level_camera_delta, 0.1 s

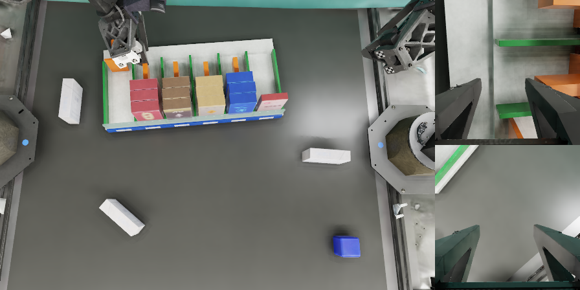R 295 461 288, -33 90 29, 68 1 74, 43. L -141 618 339, 33 93 -16, 11 -20 -97, 33. Camera 677, 4 98 21, 100 -4 0

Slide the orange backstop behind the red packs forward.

R500500500500500500500 L501491493500501498501
